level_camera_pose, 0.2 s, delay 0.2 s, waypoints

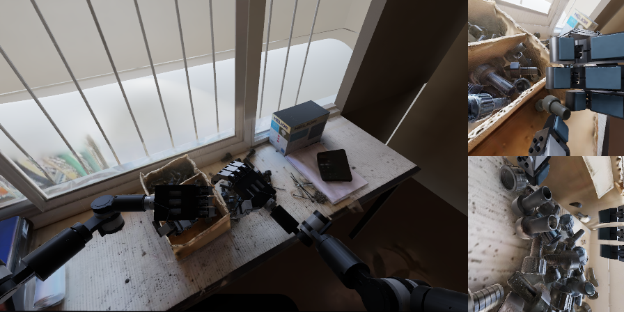R -19 733 487, -34 94 9, 14 15 -98, 114, tips -111 -41 144, -160 -172 131, -135 -193 130, -109 -213 121. L -112 676 396, 9 88 47, 77 -36 52, 0, tips -112 75 122, -96 95 110, -55 89 107, -33 107 96. Base. Camera 779, 0 70 71, 100 0 0
R495683372466594509514515402114t500500500i500500500m500500500r500500500 L472669349509588547577464552000t500500500i500500500m500500500r500500500 B500500500

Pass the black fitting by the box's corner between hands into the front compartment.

R499683371466594509514514402114t498500500 L472674349508587549577464552000t499500500i500501501
